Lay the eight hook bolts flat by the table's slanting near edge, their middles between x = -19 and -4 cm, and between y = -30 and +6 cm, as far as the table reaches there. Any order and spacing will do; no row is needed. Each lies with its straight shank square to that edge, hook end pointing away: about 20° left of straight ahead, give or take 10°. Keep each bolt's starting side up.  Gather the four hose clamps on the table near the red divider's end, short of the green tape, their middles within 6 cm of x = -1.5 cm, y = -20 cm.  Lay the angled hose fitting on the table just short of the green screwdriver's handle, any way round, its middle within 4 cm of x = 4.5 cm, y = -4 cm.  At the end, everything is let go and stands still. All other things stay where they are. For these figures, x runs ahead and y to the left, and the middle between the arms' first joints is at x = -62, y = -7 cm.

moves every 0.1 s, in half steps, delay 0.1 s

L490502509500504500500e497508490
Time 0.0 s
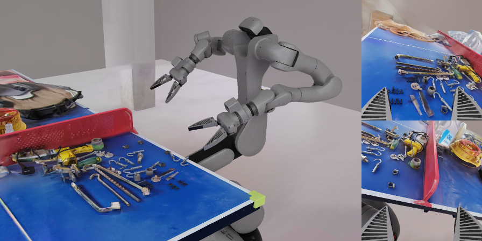C520 R472650755431565470437466570119e556614849 L519659632414536465454471584119e673620687

L462506537502514501500e488528463
L429512574504528501500e475554426
L403514604504542501500e455572389
L393514618496552499500e432578359
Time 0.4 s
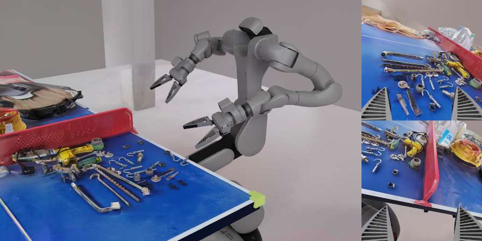C520 R472650755431565470437466570119e556614849 L508661644409536481469468589119e667627675

L399516614488556493500e408568337
L412518597478558490500e390548328
L428522565469554486500e379520330
L445522526461546483500e378490342
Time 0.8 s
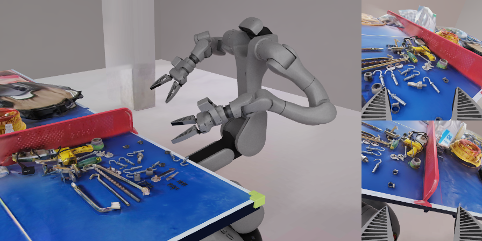C520 R472650755431565470437466570119e556614849 L491666664410543512503479598119e650636646

L461518490460536482500e388466361
L471510463461526485500e407454390
L480504452468516488500e430454420
L488500463479508492500e456466451
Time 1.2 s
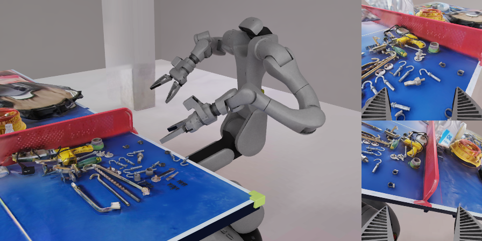C520 R472650755431565470437466570119e556614849 L486669660419556517521501598119e633631624

L494498481491504496500e480484480
L500500496
hold
hold
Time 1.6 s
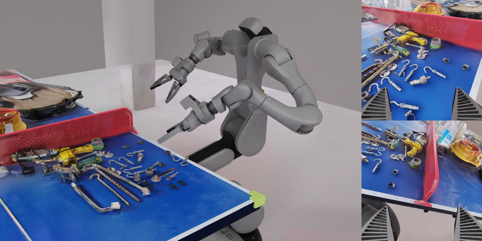C520 R472650755431565470437466570119e556614849 L485669658420557516523505597119e629628619

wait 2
L499502504499502497500e491498495
L494508521498510495500e471488480
L490516539497522490500e448474463
L491522540495530485500e429454450
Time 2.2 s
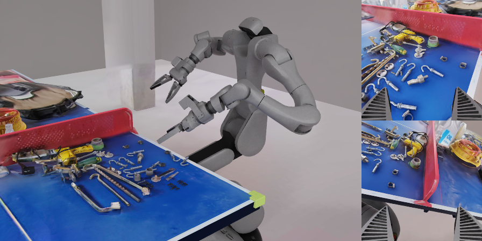C520 R472650755431565470437466570119e556614849 L484671663424561522531504595119e623625616

L497526520491530479500e420432442
L504526489487526473500e419414443
L511520449485518473500e429400450
L515508416485510473500e449392459
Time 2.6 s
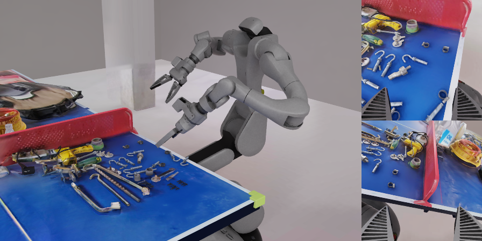C520 R472650755431565470437466570119e556614849 L487678664442575531549502587119e610611606

L521498401486502475500e465394469
L520484396487496478500e480404480
L519482411491494484500e490424488
L506478438495494492500e498452495
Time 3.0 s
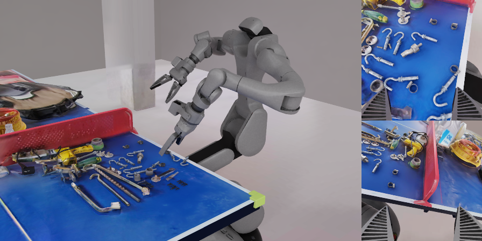C520 R472650755431565470437466570119e556614849 L492679649454585526550500587119e604596602

L503490475e501480498
L501496496
hold
hold
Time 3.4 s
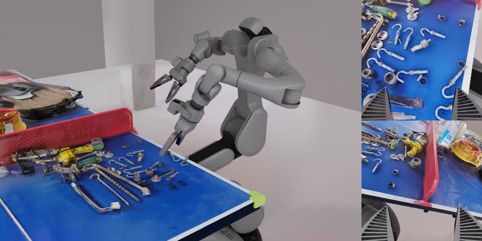C520 R472650755431565470437466570119e556614849 L492676643456586524548500588119e604591601

hold
hold
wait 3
L492516503500500500460
L486530508500502500460
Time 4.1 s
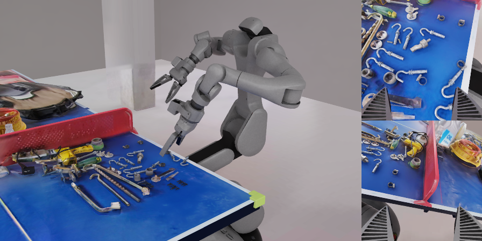C520 R472650755431565470437466570119e556614849 L493678644457587524548500588100e603592601

L479534509499502502460
L477530515501502503467
L475530514501502503475
L473530513501502503495
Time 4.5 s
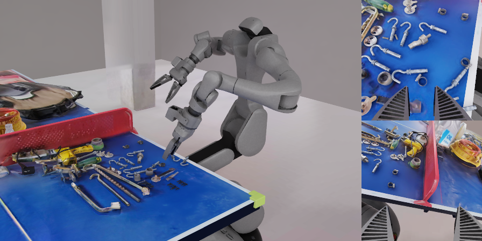C520 R472650755431565470437466570119e556614849 L490686645457587524549500587039e599596601

L467536520e470520501
L464540521e467520502
L464522510
L476508506
